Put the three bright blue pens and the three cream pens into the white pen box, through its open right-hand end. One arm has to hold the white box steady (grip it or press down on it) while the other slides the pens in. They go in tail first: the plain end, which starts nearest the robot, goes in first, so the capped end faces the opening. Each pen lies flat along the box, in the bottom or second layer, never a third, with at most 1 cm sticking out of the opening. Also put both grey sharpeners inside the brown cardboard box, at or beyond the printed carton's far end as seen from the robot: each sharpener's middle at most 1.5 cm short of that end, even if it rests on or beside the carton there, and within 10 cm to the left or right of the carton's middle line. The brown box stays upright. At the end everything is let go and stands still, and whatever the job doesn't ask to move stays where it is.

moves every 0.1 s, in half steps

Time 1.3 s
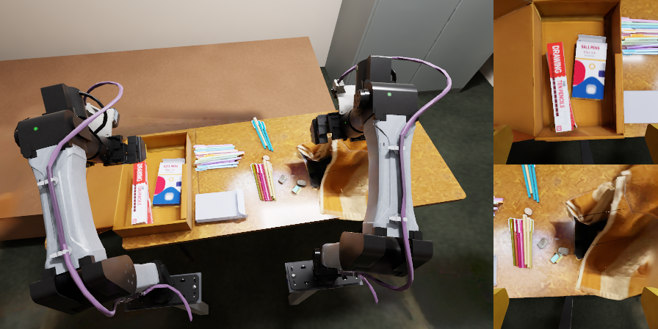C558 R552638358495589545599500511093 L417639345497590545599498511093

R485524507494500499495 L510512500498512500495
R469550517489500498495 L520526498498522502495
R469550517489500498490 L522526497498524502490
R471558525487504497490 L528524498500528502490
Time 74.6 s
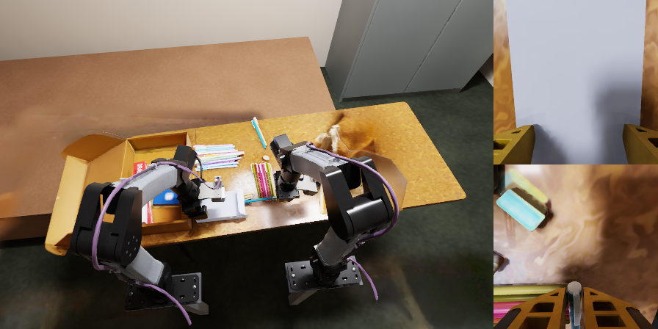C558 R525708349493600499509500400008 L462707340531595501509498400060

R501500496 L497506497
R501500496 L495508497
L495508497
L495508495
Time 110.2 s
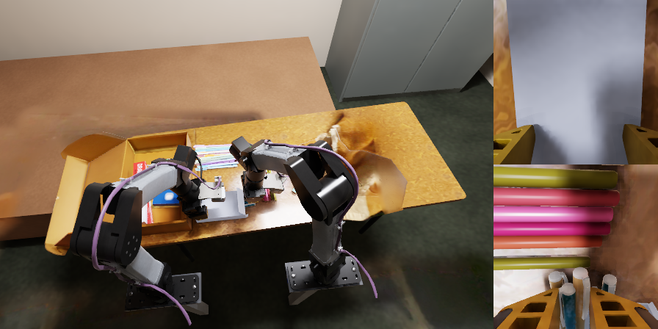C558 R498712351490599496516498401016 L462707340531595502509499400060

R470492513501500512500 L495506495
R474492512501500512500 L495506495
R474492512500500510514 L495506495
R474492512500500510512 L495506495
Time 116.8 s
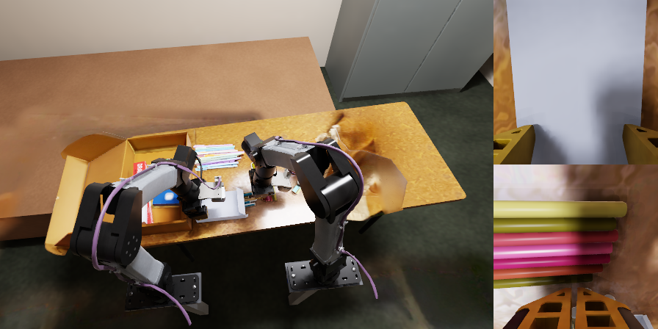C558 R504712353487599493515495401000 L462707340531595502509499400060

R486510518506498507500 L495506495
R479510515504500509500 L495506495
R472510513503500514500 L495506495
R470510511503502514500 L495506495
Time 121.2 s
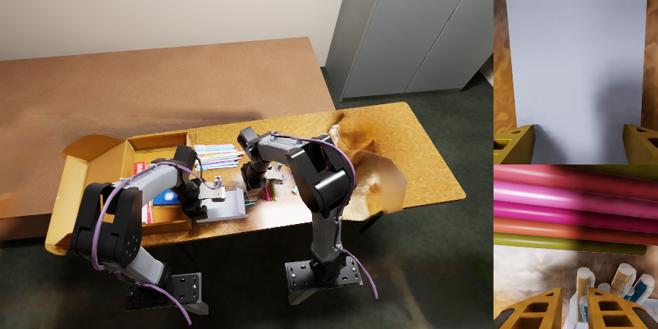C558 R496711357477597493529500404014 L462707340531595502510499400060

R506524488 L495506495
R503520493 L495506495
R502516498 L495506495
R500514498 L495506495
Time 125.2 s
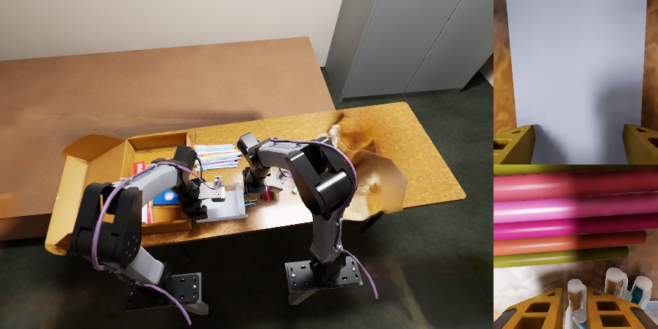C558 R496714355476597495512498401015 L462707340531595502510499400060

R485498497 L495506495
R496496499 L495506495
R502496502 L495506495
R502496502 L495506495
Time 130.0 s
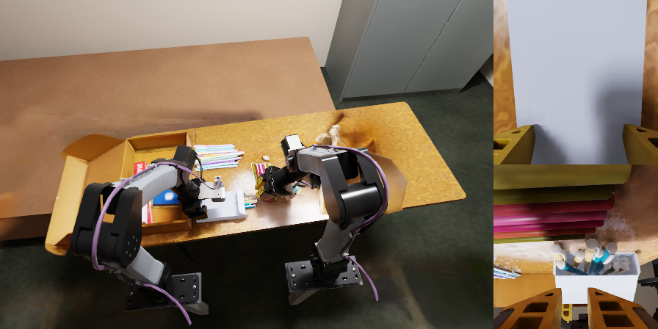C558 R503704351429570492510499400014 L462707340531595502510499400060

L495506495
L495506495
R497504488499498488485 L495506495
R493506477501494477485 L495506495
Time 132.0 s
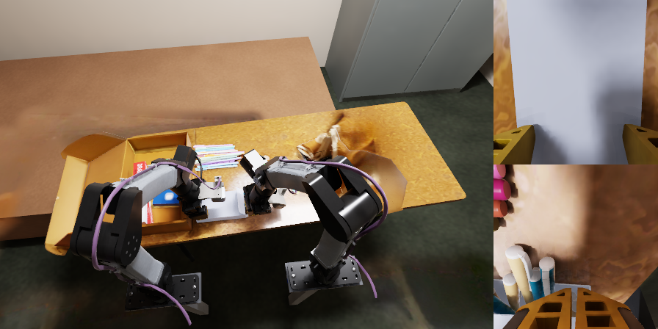C558 R497711337468594491525499403000 L462707340531595502510499400060

R510518524501508487500 L495506495
R507514529502510489500 L495506495
R507512529504508489500 L495506495
R507510529504508491500 L495506495
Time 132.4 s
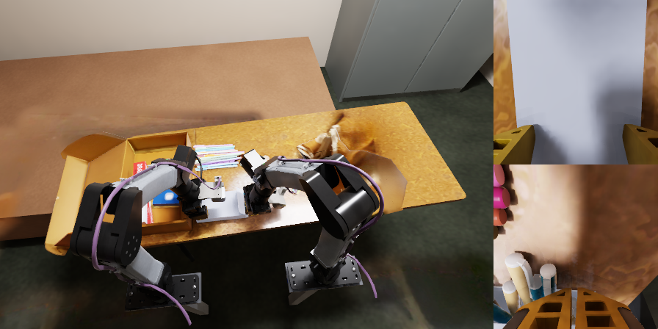C558 R497712338469595490524498403000 L462707340531595502510499400060

R506510525504508491500 L495506495
R505510523504508491500 L495506495
R505510523504506491500 L495506495
R505510523504506491500 L495506495
R506508519504506491500 L495506495
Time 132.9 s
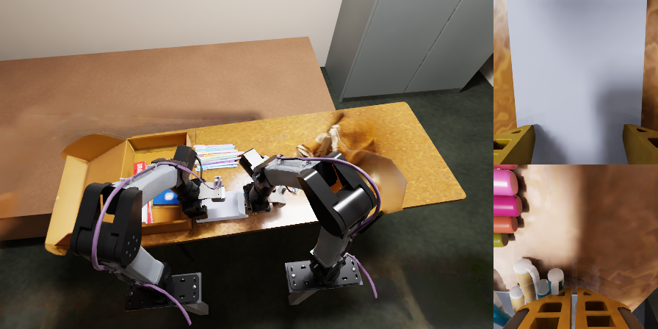C558 R497713340471595491523498403000 L462707340531595502510499400060

R505504513503504493500 L495506495
R504502507 L495506495
R503502503 L495506495
R504502499 L495506495
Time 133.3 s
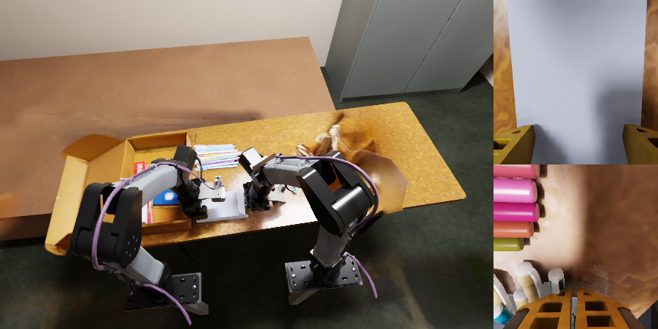C558 R497713341473596493521499402000 L462707340531595502510499400060

L495506495
L495506495
L495506495
L495506495
L495506495
R511500495 L495506495
R521500495 L495506495
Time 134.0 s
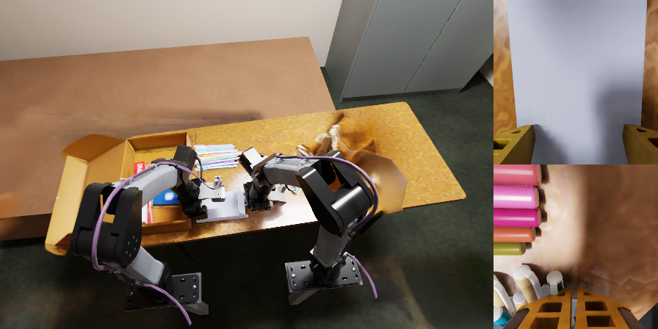C558 R498713342473596493520499402000 L462707340531595502510499400060

R534500496 L495506495
R540500495499496496500 L495506495
R539500493499494494500 L495506495
R536498494499494494500 L495506495
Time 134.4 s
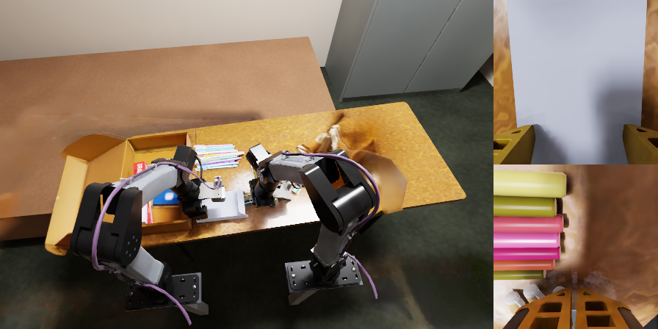C558 R503714345474596494518499402000 L462707340531595502510499400060

R525498501499496494500 L495506495
R514496507 L495506495
R507496503 L495506495
L495506495
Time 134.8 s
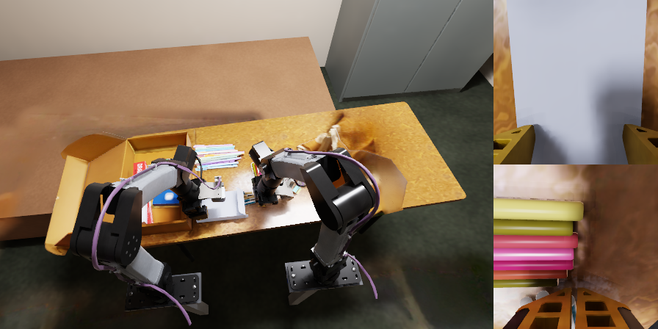C558 R504713347475597495518500402000 L462707340531595502510499400060

R492500494498498500500 L495506495
R480500492 L495506495
R467500491497498503500 L495506495
R459500493 L495506495
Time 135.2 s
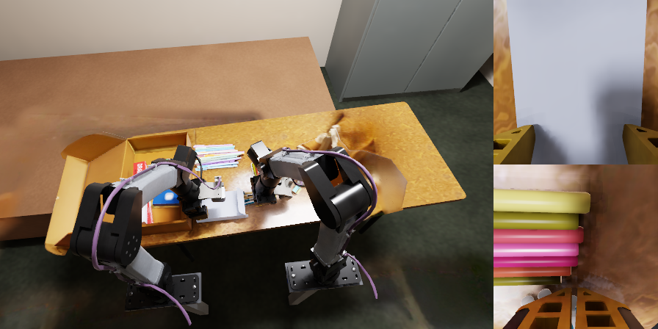C558 R503714347475597495518499402000 L462707340531595502510499400060

R455498490498502509500 L495506495
R453498490496504511500 L495506495
R449498491497504515500 L495506495
R445498492498504517500 L495506495
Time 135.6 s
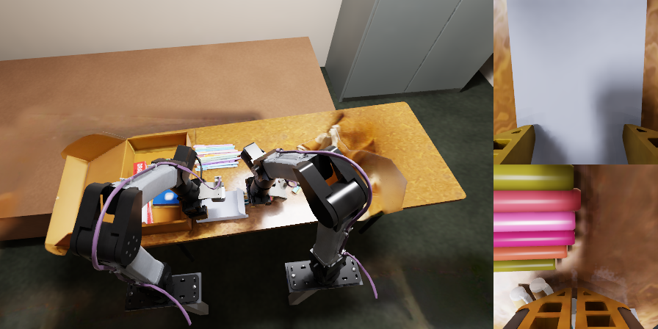C558 R499714346475597494516498401000 L462707340531595502510499400060

R451494493498502517500 L495506495
R460494497499502515500 L495506495
R481488498500498510500 L495506495
R494480499501496506500 L495506495
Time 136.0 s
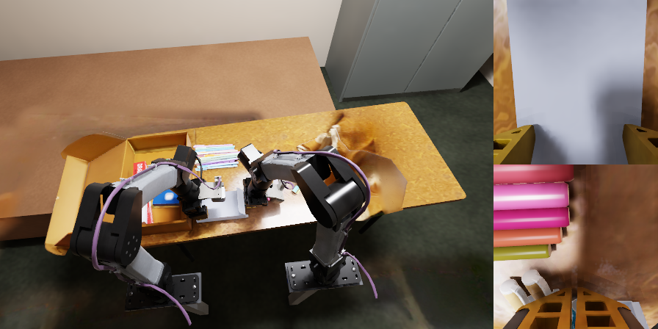C558 R497714345473596494514498401000 L462707340531595502510499400060

R505470505500494502500 L495506495
R514460509502494498500 L495506495
R514464509502492498516 L495506495
R515474505502492498516 L495506495
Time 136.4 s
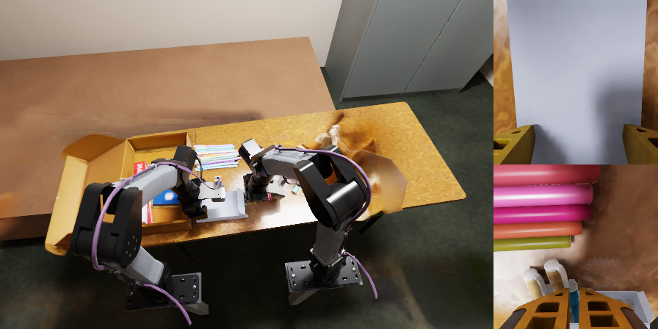C558 R497711348474596494515498401009 L462707340531595502510499400060

R517482502501492496512 L495506495
R515486505501492496500 L495506495
R512486506502492498500 L495506495
R508490500502494498500 L495506495
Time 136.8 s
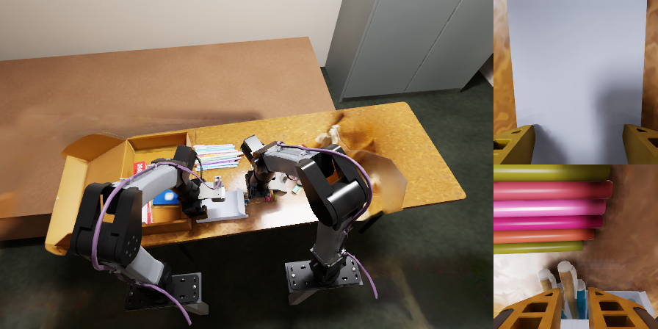C558 R499710350475597495516499401015 L462707340531595502510499400060

R507494494500494498500 L495506495
R504496491 L495506495
R505496493 L495506495
R503494493 L495506495
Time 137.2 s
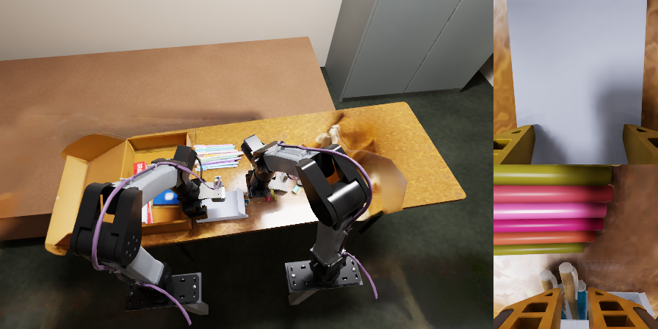C558 R499710350476597495516499401015 L462707340531595502510499400060

R503494493 L495506495
R503494493 L495506495
R501496496 L495506495
R500496498 L495506495
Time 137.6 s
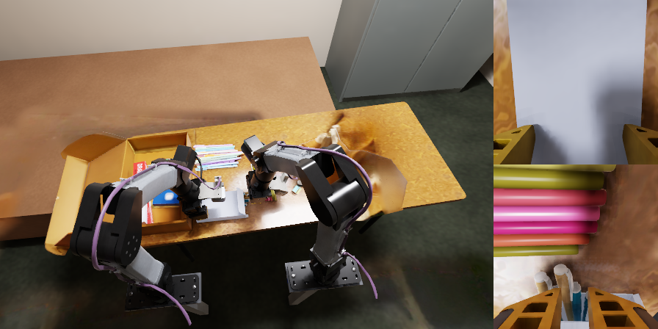C558 R500710349476597493518498402015 L462707340531595502510499400060

R498494500 L495506495
R498496500 L495506495
R498494500 L495506495
R498496500 L495506495
R498496500 L495506495
R498496500 L495506495
L495506495
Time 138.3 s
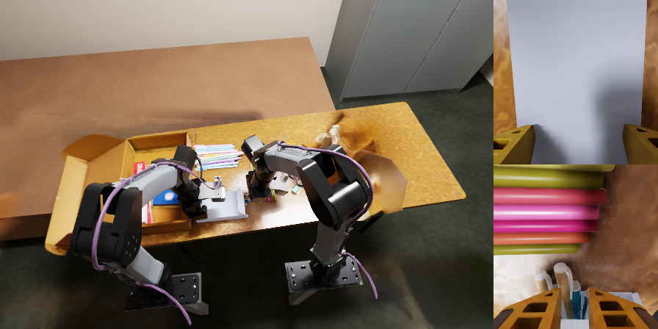C558 R500710349476597494518498402015 L462707340531595502510499400060

L495506495
L495506495
L495506497
L495506495
R500498502498502509485 L495506497
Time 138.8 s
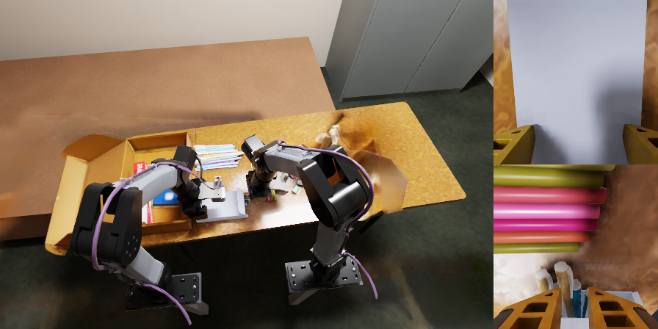C558 R500709349476597494518498402010 L462707340531595502510499400060

R503494503496504519485 L495506495
R505490505495506532500 L495506495
R505490503493504543500 L495506495
R500490500493502551500 L495506495
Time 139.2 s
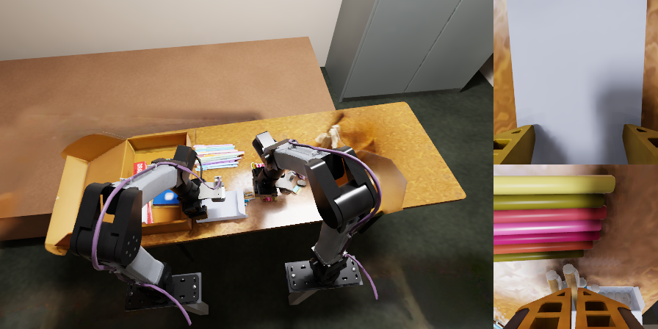C558 R503708351465594494513498401000 L462707340531595502510499400060

R492488500494502555500 L495506495
R488484501495500559500 L495506495
R484480504495500561500 L495506495
R482480504498500556500 L495506495
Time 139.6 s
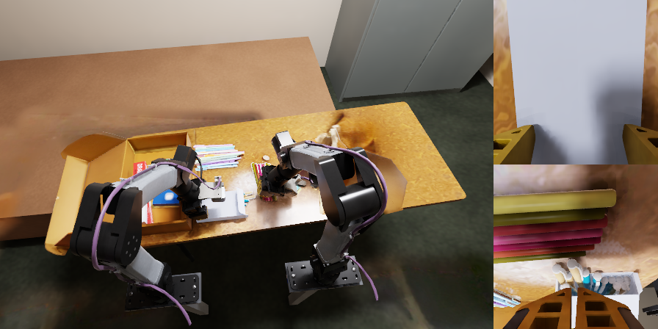C558 R506706352445583493508497400000 L462707340531595502510499400060

R482482502497498552500 L495506495
R481490496498496537500 L495506495
R483494496498496527500 L495506495
R484504491498496519500 L495506495
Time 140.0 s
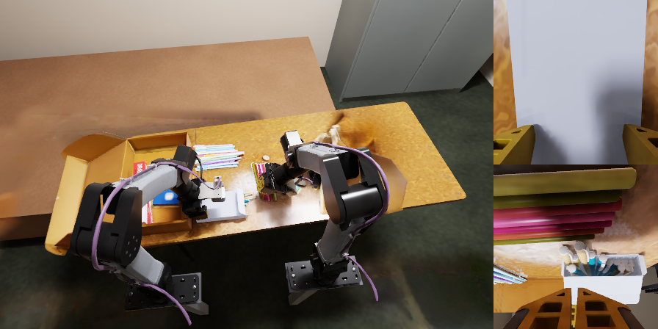C558 R505703353434575494508499400000 L462707340531595502510499400060

R488508491497496513500 L495506495
R490510490496498511500 L495506495
R492510492496498511500 L495506495
R492510494496498509500 L495506495
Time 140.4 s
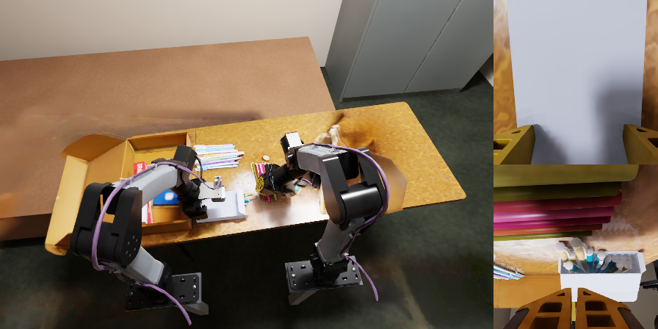C558 R504703352431572493509499400000 L462707340531595502510499400060

R495508497497500505500 L495506495
R498504498 L495506495
L495506497
L495506497
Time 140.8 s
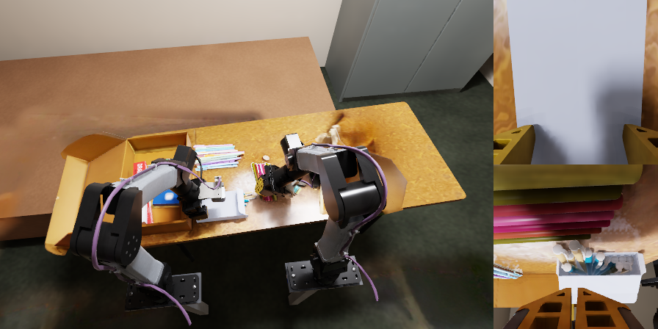C558 R503704352430571492510499400000 L462707340531595502510499400060

L495506495
L495506495
R500504502500500490500 L495506495
R499508504501498479500 L495506495
R500512508503498467500 L495506495
R501514514504498454500 L495506495
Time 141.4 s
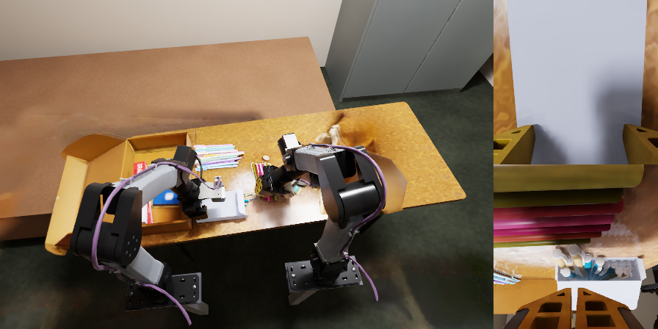C558 R502705352434575492512500401000 L462707340531595502510499400060

R502514520505500448500 L495506495
R509518521503502442500 L495506495
R514522515503504440500 L495506495
R518522514504504438500 L495506495
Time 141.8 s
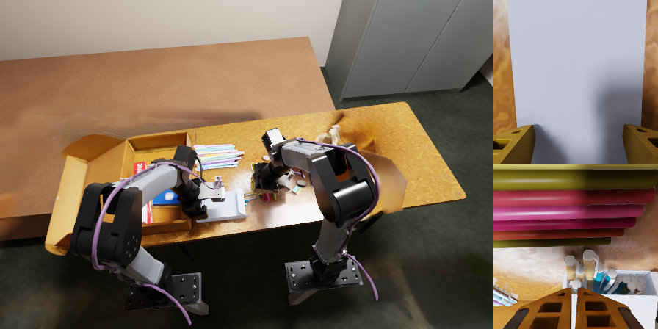C558 R500707355452587493515500401000 L462707340531595502510499400060

R521518512503504442500 L495506495
R523514511504506446500 L495506495
R525518511503506458500 L495506495
R525522509503506467500 L495506497
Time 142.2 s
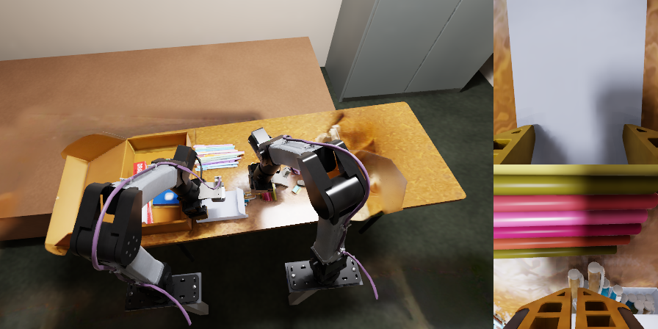C558 R500710356468595494515499401000 L462707340531595502510499400060

R522526507502504473500 L495506497
R518524506503502477500 L495506495
R512516508504502483500 L495506495
R510508510505502487500 L495506495
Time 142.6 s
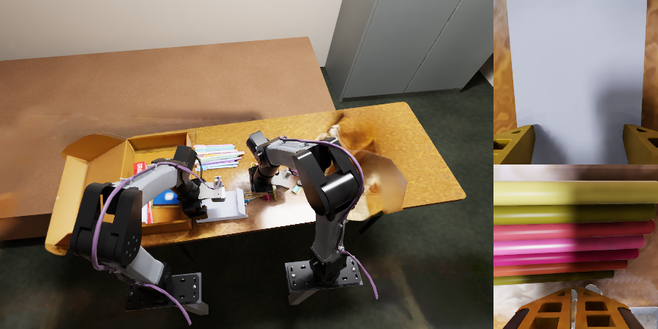C558 R502713355474596493514497401000 L462707340531595502510499400060

R509504510506502488500 L495506495
R502502510504502491500 L495506495
R495502507504502491500 L495506495
R494504508505502493500 L495506495
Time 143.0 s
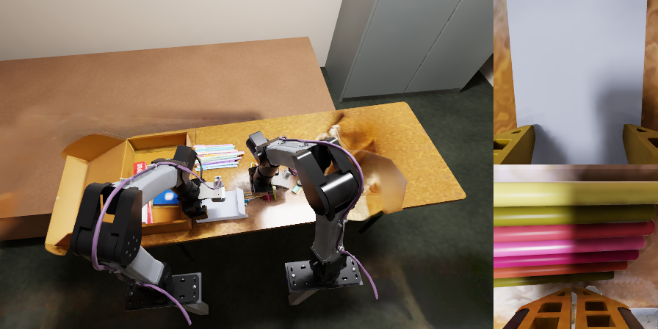C558 R501713355474596493514497401000 L462707340531595502510499400060

R488502509505502495500 L495506497
R486500509505502497500 L495506495
R486500509505504497500 L495506495
R490500509503502495500 L495506495
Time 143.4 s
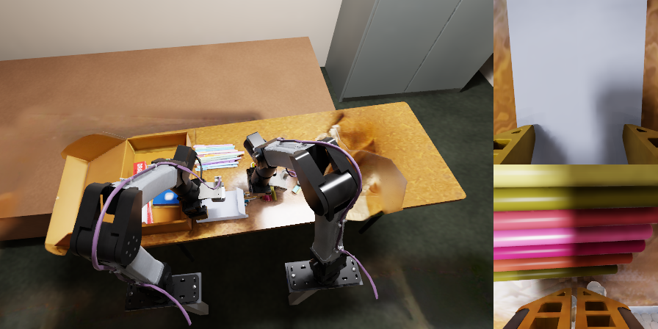C558 R500714355474596494514497401000 L462707340531595502510499400060

R494500510503502495500 L495506495
R498500511503502493500 L495506495
R496498511505502495500 L495506495
R496496511505502495500 L495506495
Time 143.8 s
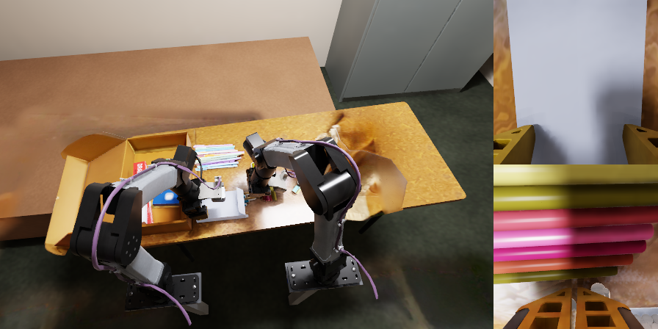C558 R499714355474596493513497401000 L462707340531595502510499400060

R496496511505502495500 L495506495
R496496511505502495500 L495506495
R500496510503502495500 L495506495
R504500507 L495506497
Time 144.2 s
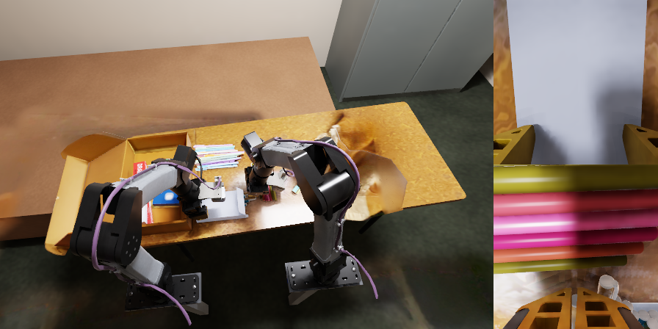C558 R498713356474597495513498401000 L462707340531595502510499400060

R507502503 L495506495
R506502499 L495506495
R505500497 L495506495
R503500495 L495506495
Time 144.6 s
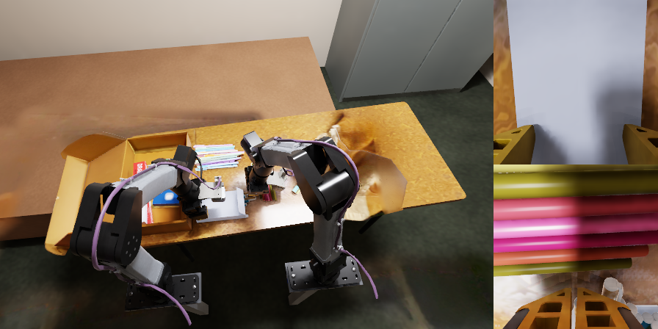C558 R498714356476597496512499401000 L462707340531595502510499400060

R503500495 L495506495
R503500495 L495506497
R503500495 L495506495
R503500495 L495506495
L495506495
